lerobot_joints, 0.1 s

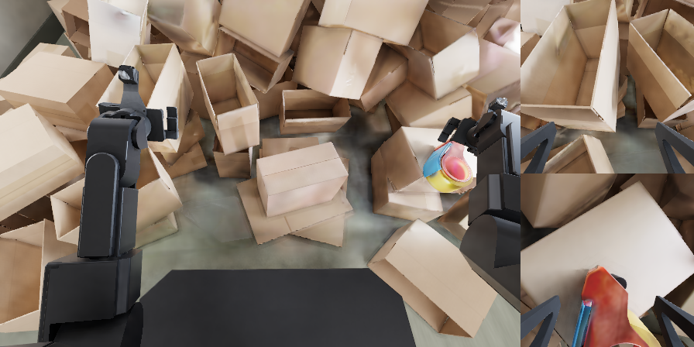R joints -31 24 -19 -49 -11 -4 59, 621 -551 307, 39 -25 -89, -55 -83 0, 95. L joints 10 -10 2 103 3 -1 -58, 607 276 447, 83 10 -55, 3 -99 -13, 99. Torso joints 284. Base. Camera 217 24 841, 51 0 -86, -1 -100 0
{"right_j1.pos": -30.8, "right_j2.pos": 24.4, "right_j3.pos": -18.6, "right_j4.pos": -48.6, "right_j5.pos": -10.5, "right_j6.pos": -4.0, "right_j7.pos": 58.7, "right_grip.pos": 95, "left_j1.pos": 10.4, "left_j2.pos": -9.9, "left_j3.pos": 2.1, "left_j4.pos": 103.4, "left_j5.pos": 2.7, "left_j6.pos": -1.1, "left_j7.pos": -58.0, "left_grip.pos": 99, "t1.pos": 284.0, "forward.pos": 0.0, "left.pos": 0.0, "turn_left.pos": 0.0}

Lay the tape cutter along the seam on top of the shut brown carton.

{"right_j1.pos": -32.4, "right_j2.pos": 24.7, "right_j3.pos": -18.2, "right_j4.pos": -44.0, "right_j5.pos": -10.5, "right_j6.pos": -3.3, "right_j7.pos": 56.0, "right_grip.pos": 89, "left_j1.pos": 10.4, "left_j2.pos": -9.9, "left_j3.pos": 2.1, "left_j4.pos": 103.4, "left_j5.pos": 2.7, "left_j6.pos": -1.1, "left_j7.pos": -58.0, "left_grip.pos": 99, "t1.pos": 284.0, "forward.pos": -0.1, "left.pos": 0.0, "turn_left.pos": 0.0}
